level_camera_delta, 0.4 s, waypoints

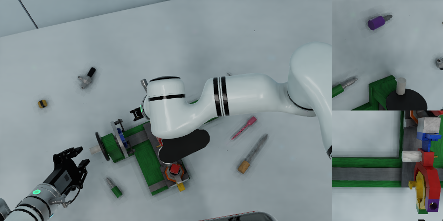R -39 908 261, -11 96 25, -91 0 -41, 25. L -189 904 147, 26 72 64, -40 -52 75, 26. Camera 1063, 0 96 27, 100 0 0

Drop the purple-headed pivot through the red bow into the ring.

R500500500500500500499 L476532484477535539501
